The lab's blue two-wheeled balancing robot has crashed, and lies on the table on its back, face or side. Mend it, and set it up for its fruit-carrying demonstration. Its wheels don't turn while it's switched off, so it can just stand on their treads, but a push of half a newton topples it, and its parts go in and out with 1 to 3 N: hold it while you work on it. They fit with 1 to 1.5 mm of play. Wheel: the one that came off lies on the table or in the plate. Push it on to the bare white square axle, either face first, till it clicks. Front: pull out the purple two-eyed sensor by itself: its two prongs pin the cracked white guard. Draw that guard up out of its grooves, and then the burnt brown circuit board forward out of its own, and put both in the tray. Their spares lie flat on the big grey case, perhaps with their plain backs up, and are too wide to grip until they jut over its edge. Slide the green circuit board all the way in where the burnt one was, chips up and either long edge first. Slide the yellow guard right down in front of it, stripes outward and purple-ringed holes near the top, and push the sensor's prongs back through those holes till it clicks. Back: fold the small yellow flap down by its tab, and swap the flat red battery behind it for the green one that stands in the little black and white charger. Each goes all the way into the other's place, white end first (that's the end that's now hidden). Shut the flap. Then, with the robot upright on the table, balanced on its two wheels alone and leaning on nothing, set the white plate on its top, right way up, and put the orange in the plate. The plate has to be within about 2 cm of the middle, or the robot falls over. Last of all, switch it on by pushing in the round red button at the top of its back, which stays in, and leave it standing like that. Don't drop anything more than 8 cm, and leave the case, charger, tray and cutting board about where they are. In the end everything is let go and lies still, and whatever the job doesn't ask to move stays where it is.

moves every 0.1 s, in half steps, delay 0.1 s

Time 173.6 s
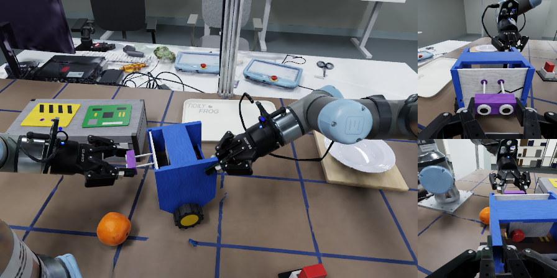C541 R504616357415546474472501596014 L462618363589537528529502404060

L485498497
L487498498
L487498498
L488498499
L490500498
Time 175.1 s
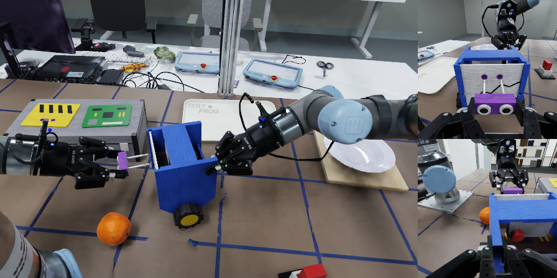C541 R504616357415546474472501596014 L458618362589537528529502404060

L493498500
L496498499
hold
hold
hold
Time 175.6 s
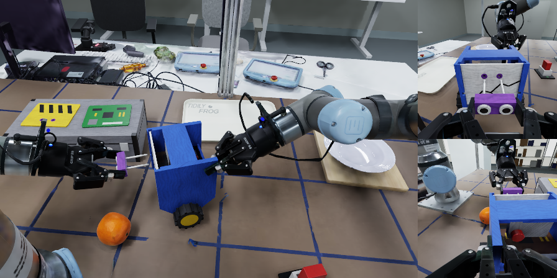C541 R504616357415546474472501596014 L457618362589537528529502404060

L494506505501500503490
L481524516498500506490
L465554529496500509490
L448588544493500514490
L433618558492500519490
L424642564490500522490
L422656567488498524490
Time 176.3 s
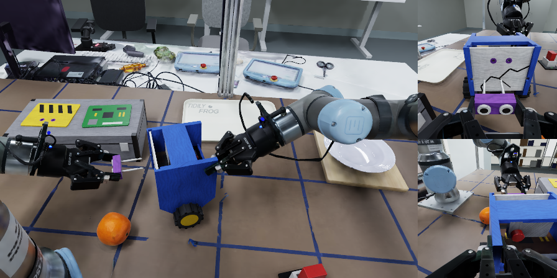C541 R504616357415546474472501596014 L451627366586543527529502404060

L426658561488498524490
L435644552491496520490
L452614537493496517490
L468578524495498511490
L484546513498498506490
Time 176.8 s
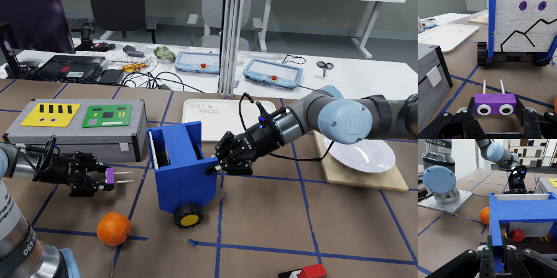C541 R504616357415546474472501596014 L440648375581553526530500405060

L493526507
L498512503
L499506502
hold
hold
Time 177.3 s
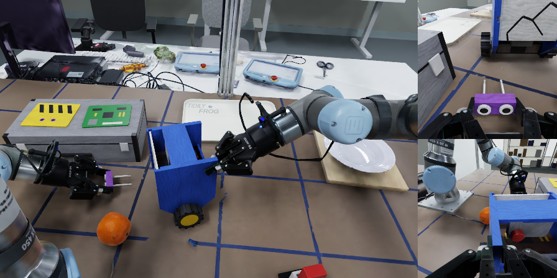C541 R504616357415546474472501596014 L439652376579555526531501405060

L501504498
L501506498
L503508499
L503510499
L503510499
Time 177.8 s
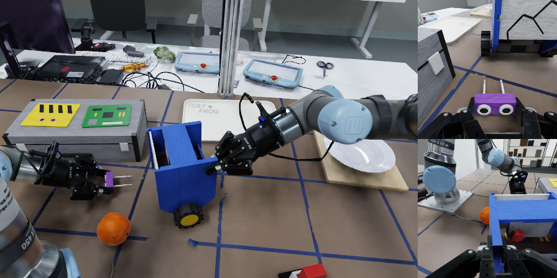C541 R504616357415546474472501596014 L439653376579555526531500405060

L503510499
L503508499
L501506498
L501506498
L501506498
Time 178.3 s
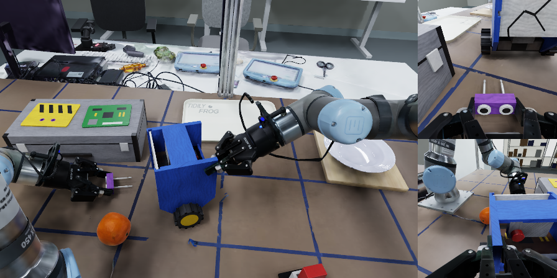C541 R504616357415546474472501596014 L439655377579555526531500405060

L501506498
L501508498499500502490
L501508498
L503508499
L503508499
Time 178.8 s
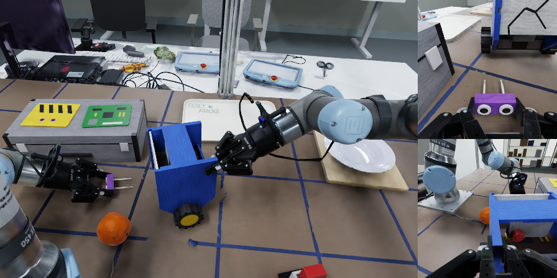C541 R504616357415546474472501596014 L439656377579556526531500405060

L503506499
L501504498498502499520
L501502498498502499520
L501500498498502499520
L500500500500500500520
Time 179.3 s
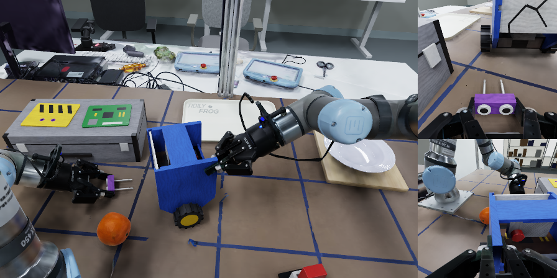C541 R504616357415546474472501596014 L439657376579556525531499405063

L500500500500500500514
hold
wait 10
L500494500
L496482499
L490460500
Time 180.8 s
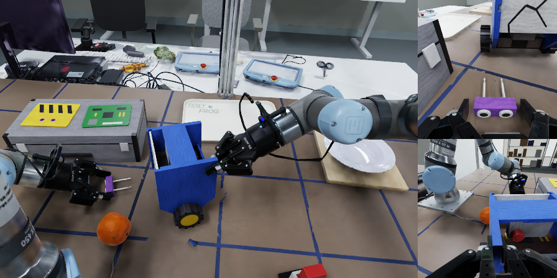C541 R504616357415546474472501596014 L439657376579556525530499405080

L484434499
L479406495
L476380488
L478356480
L483338469503500499500
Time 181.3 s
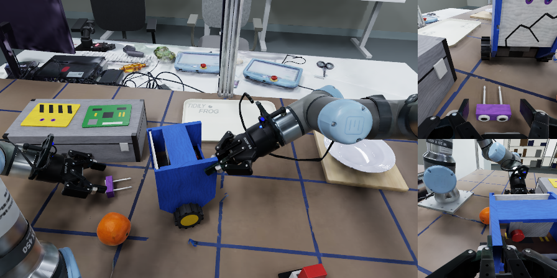C541 R504616357415546474472501596014 L437644375580555525531499405080

L492322455
L504312442
L517308429
L533310418
L546316410503500499500
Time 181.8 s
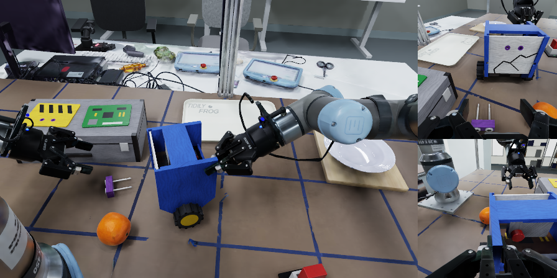C541 R504616357415546474472501596014 L436620369580555526531499405080

L556330402
L564346401
L566366405
L565388414503502499500
L557410428
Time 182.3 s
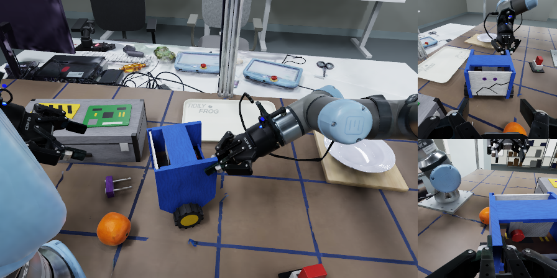C541 R504616357415546474472501596014 L444595355580554526531500405080

L545436446
L530460465
L518476478
L508488489
L505494493
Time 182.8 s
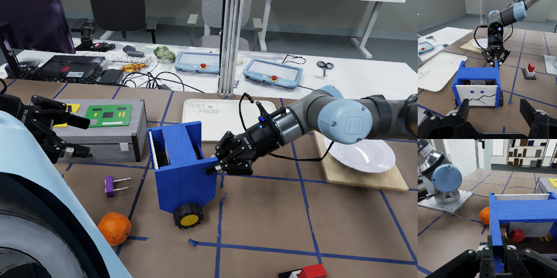C541 R504616357415546474472501596014 L450586347580553526530501405080

L502496497
hold
L502500497502504504500
L507510490502516511500
L512522479505536521500
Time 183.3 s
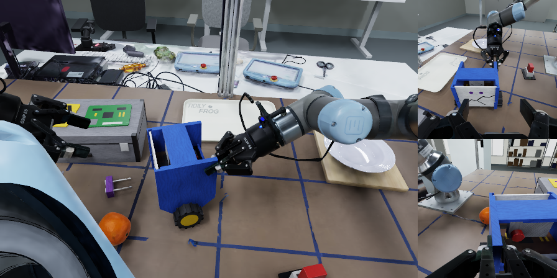C541 R504616357415546474472501596014 L451585347580554526530501405080

L518538471508558535500
L519552469511580547500
L518564474515598559500
L514572490523614569500
L514576515530622577500
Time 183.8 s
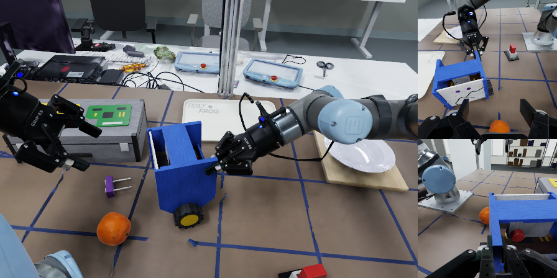C541 R504616357415546474472501596014 L453591342573568504497508400080

L521574544537628580500
L534566574543628579500
L554556598550624576500
L575542616551616570500
L595530619553604561500
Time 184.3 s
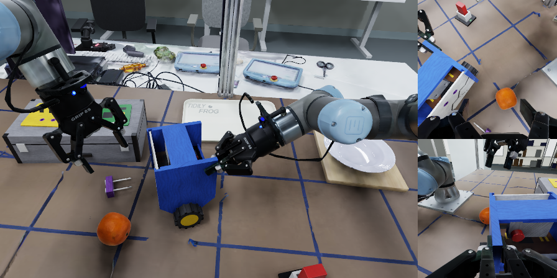C541 R504616357415546474472501596014 L456602348534593483433510426080

L605518612549590551500
L605510595542574541500
L586504569533554530500
L561502545522534518500
L538502526512520511500
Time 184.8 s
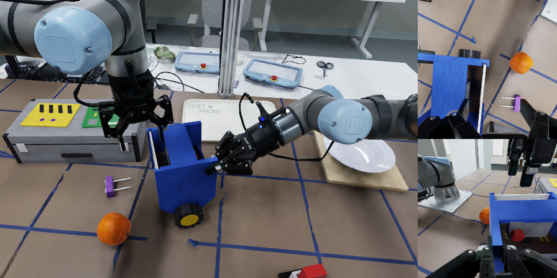C541 R504616357415546474472501596014 L470604364503600498406502465080

L521502512507510505500
L510502507
L505502503
L503502502
L503502502
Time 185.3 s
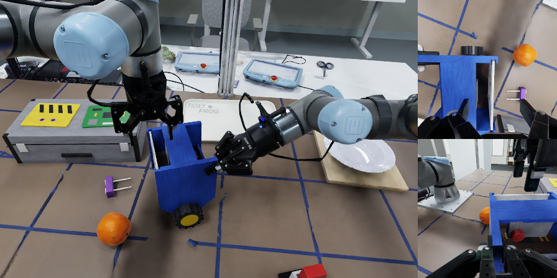C541 R504616357415546474472501596014 L473604366500600502404501471080

hold
hold
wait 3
L500508500500500500460
L500514500498502499460
L499518502498504499460
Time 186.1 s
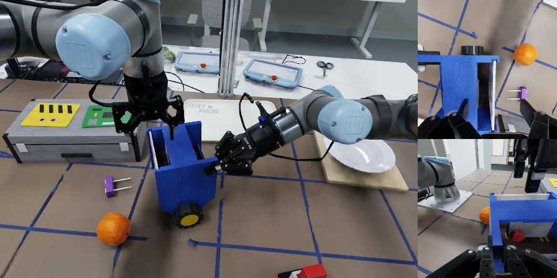C541 R504616357415546474472501596014 L474604367500600502404501471080

L499524502
L499520502498504499460
L500520500498504499471
L500518500498502499480
L498518499498502499481
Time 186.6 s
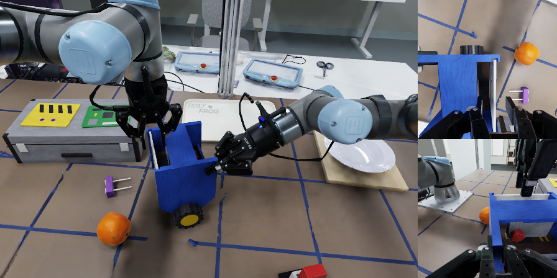C541 R504616357415546474472501596014 L474607367501600501404501473033

L498518499498500499495
L498516499
L498516499
L499514497
L499512497
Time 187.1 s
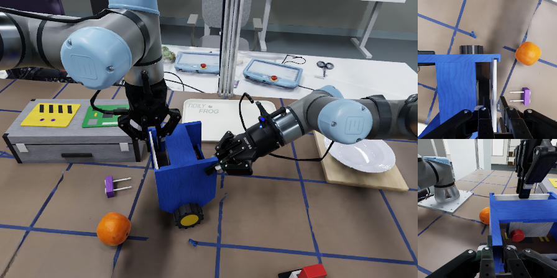C541 R504616357415546474472501596014 L474609367501600501404501473020

L499512497
L498512499
L500512500
L500512500
L498510499
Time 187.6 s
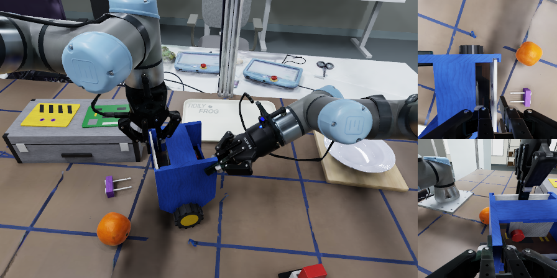C541 R504616357415546474472501596014 L474611367501600501404501473020

L499510497
L499510497
L499510497
L499512497
L499512497
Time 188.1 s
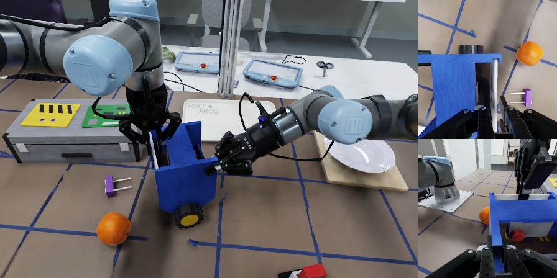C541 R504616357415546474472501596014 L474612367501600501404501473020

L499510497
L500508500499500502480
L500506500499500502480
L500504500499500502480
hold
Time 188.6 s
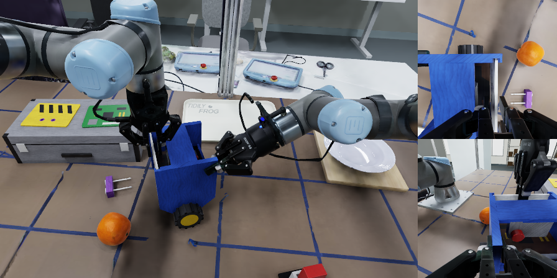C541 R504616357415546474472501596014 L474613367501600501404501473013

L500500500500500500495
L500500500500500500495
L500500500500500500495
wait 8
L500488500
L498476499
L498474499
L498464499
L500458500
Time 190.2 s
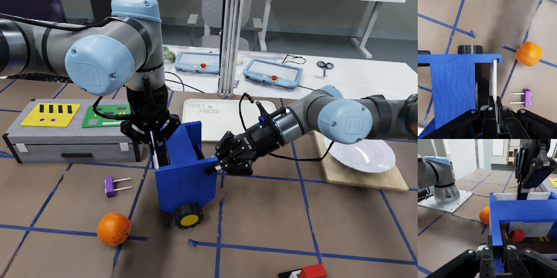C541 R504616357415546474472501596014 L474612367500600500404500473005

L500462500
L500460500
L500458500
L498462499
L499460497
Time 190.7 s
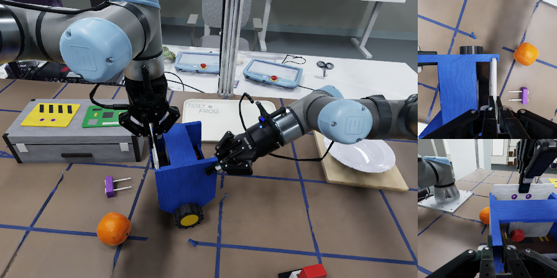C541 R504616357415546474472501596014 L474606367500600500404500473005

L499458497
L498462499
L500460500
L500458500
L500462500
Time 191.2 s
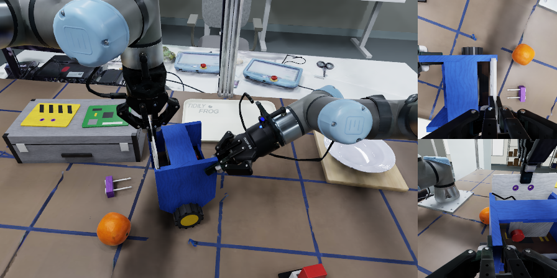C541 R504616357415546474472501596014 L474601367500600500404500473005

L500460500
L498458499
L499462497
L499460497
L499458497
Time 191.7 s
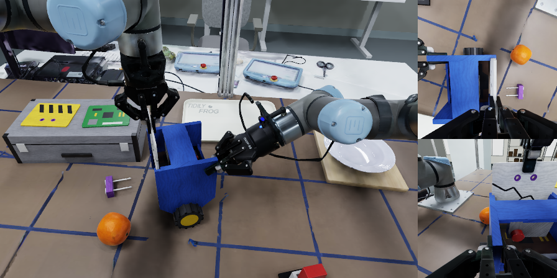C541 R504616357415546474472501596014 L473595367500600500404500473005

L498462499
L500460500
L500458500
L500462500
L498460499
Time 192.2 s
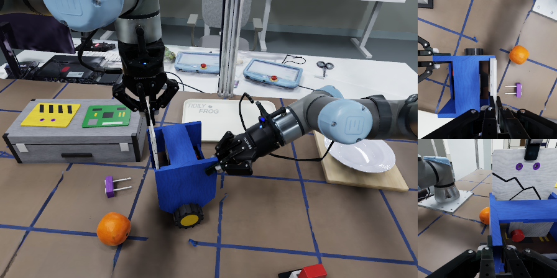C541 R504616357415546474472501596014 L473589367500600500404500473005

L499458497
L499462497
L499460497
L498458499
L498462499
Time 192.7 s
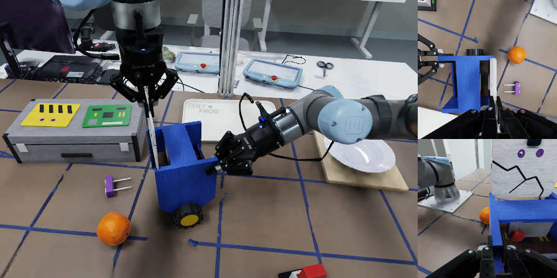C541 R504616357415546474472501596014 L473584367500600500404500473005

L498472499
L498482499
L500488500
L500492500
L500496500
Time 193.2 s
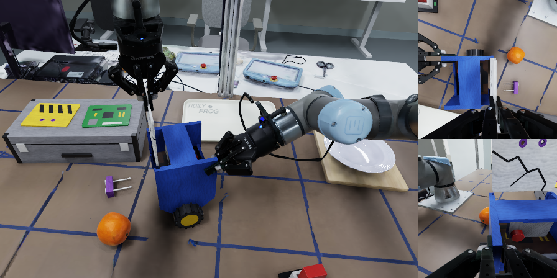C541 R504616357415546474472501596014 L473580367500600500404500473005

hold
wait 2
L504498508499502497495
L518492530497504493495
L537486562494508488495
L560482600489514480495
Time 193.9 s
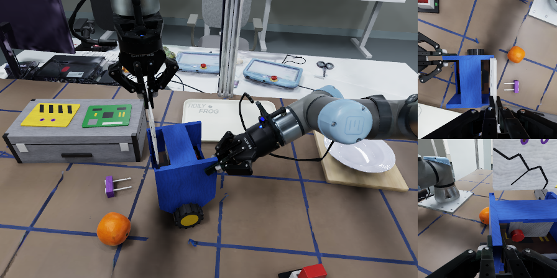C541 R504616357415546474472501596014 L474579368501600500404501474005

L579480638487518474495
L596482667484520467495
L604490687483522464495
L606500695483522461495
L601510692486522461495
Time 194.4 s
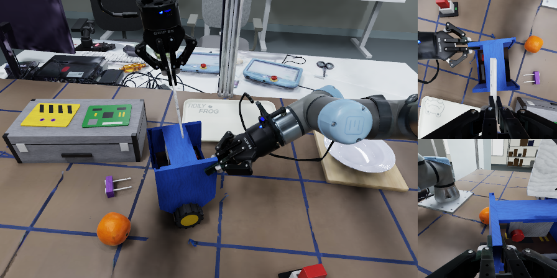C541 R504616357415546474472501596014 L486576388515599493403513482005

L590520675487518462495
L575524647490516469495
L554524611493512475495
L535518573494508484495
L519514543497504491495
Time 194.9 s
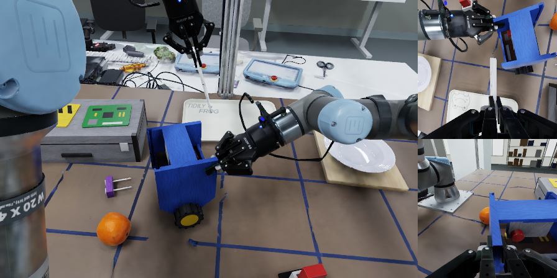C541 R504616357415546474472501596014 L499577413531594485405529490005

L511510522
L505508511
L503506507
L501506503
L501504503
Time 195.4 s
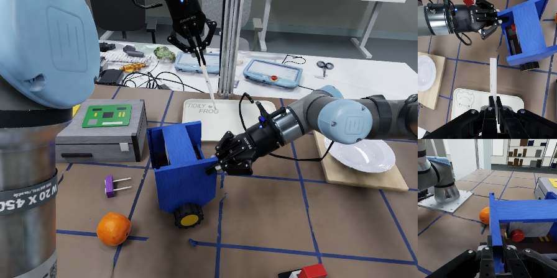C541 R504616357415546474472501596014 L501578416533593484406532491005

hold
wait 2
L505514511499502494495
L513548541497508483495
L526602586495514465495
L533658635496518443495
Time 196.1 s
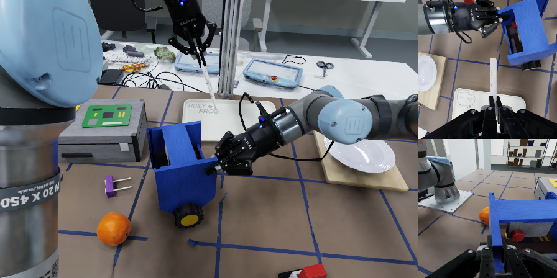C541 R504616357415546474472501596014 L502582419537591482407536492005

L533710674499520424495
L523676645501516435495
L511698659507512427495
L495710662515508423495
L491666628513504439495
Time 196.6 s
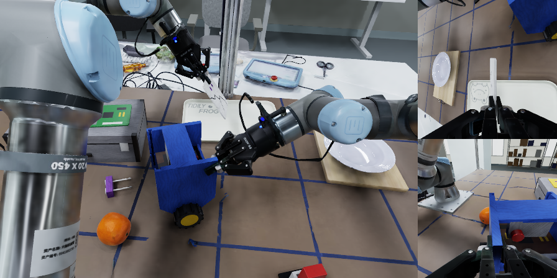C541 R504616357415546474472501596014 L506608440562575477423563499005

L480674627517500437495
L471658612520496443495
L473634591519496452495
L477596564514496466495
L485558539509498480495
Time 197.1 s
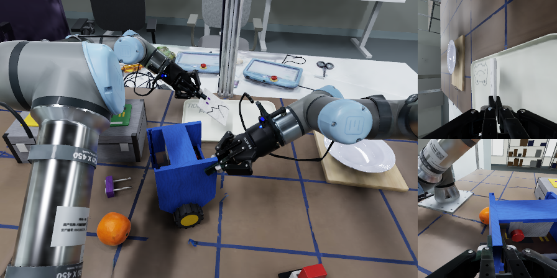C541 R504616357415546474472501596014 L503633459583554482446584505005

L491530520505498489495
L496514509
L499506504
hold
hold
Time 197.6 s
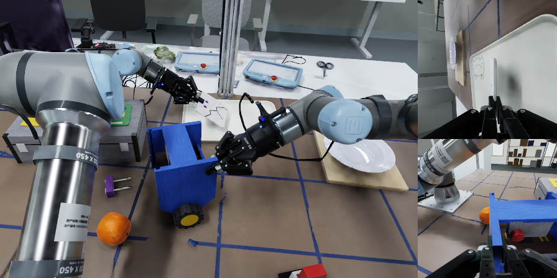C541 R504616357415546474472501596014 L502638462586548485452588508005

hold
L498512499
L498520499
L498530499
L498534499
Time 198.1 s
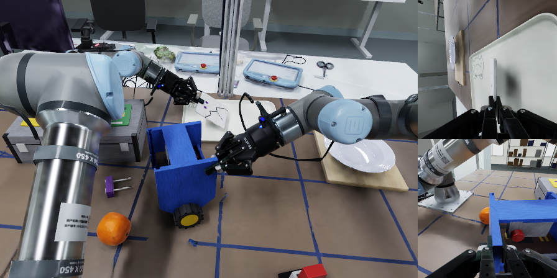C541 R504616357415546474472501596014 L502639462586548485453588508005

L498528499
L498528499
L497526501
L497526501
L497520501498500499531
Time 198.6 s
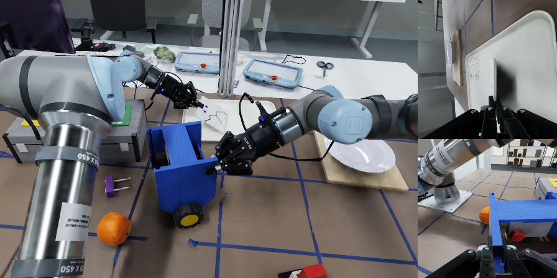C541 R504616357415546474472501596014 L501644462586548485453588508005

L498514499498500499531
L498508499500500500531
L500502500500500500531
L500500500500500500517
hold
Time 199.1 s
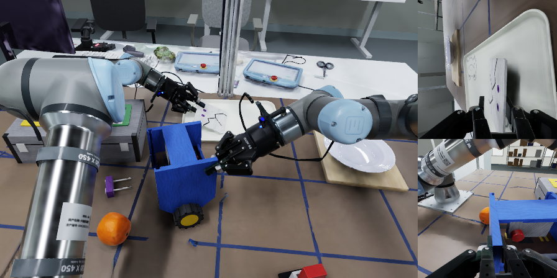C541 R504616357415546474472501596014 L501646462587548485453588507035

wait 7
L494498501
L489496502
L486494503
L483494503
L483494503
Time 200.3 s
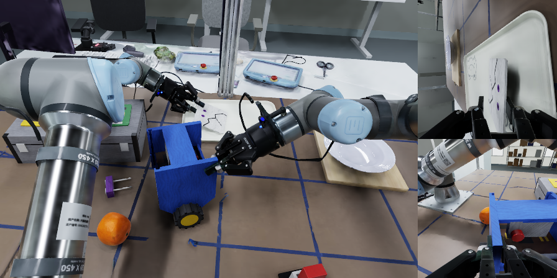C541 R504616357415546474472501596014 L500646462587548485453588507036

L483494503
L483494503
L486494503
L483494503
L482494505
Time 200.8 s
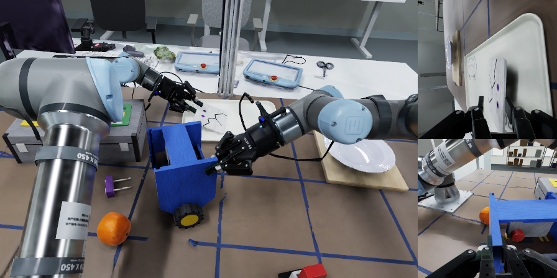C541 R504616357415546474472501596014 L499645463587547484453588507036

L482494505
L482494505
L482494505
L500500500
hold
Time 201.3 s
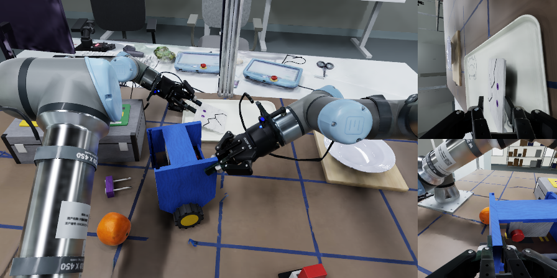C541 R504616357415546474472501596014 L498645463587547484453588507036

L511504498
L509504497
L509502497
L509500497
L506498499
L504496498
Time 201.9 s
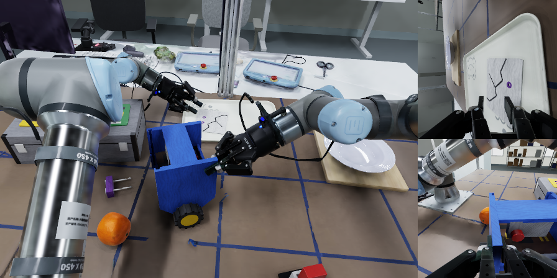C541 R504616357415546474472501596014 L498646463587548485453588507036

L503496499
L503496499
L501496498
hold
hold
hold
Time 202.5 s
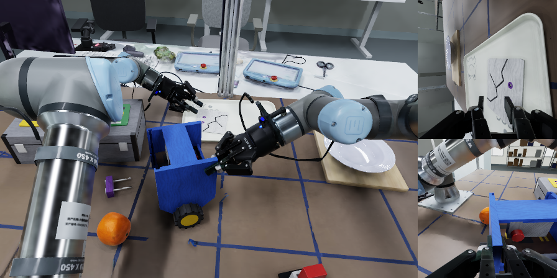C541 R504616357415546474472501596014 L499645463587548485453588507036

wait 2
L503470502
L510410502
L513380502
L513392502
L509422501
L506454502
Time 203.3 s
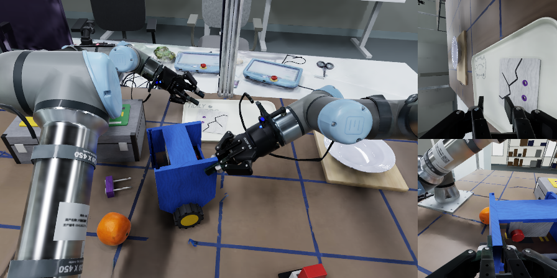C541 R504616357415546474472501596014 L500634463587548485453588507036

L503476502
L502488501
L502494501
hold
hold
